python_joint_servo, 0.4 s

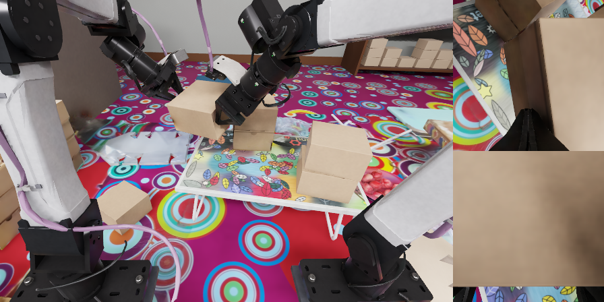R joints 34 76 61 -33 -7 -27, 294 -7 403, 47 47 -75, 84 -50 21, 72. L joints -1 100 85 -62 44 30, 362 107 402, 15 -69 -70, -64 -61 46, 0. Camera -183 11 623, 82 -3 -57, -2 -100 2
right.servo_j([0.593, 1.334, 1.060, -0.582, -0.122, -0.470])
right.gripper.move(0.072)
left.servo_j([-0.024, 1.751, 1.486, -1.076, 0.763, 0.528])
left.gripper.move(0.000)

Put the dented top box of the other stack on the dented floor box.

right.servo_j([0.869, 1.601, 1.070, -0.165, 0.136, -0.172])
right.gripper.move(0.073)
left.servo_j([0.202, 1.945, 1.489, -1.303, 0.795, 1.027])
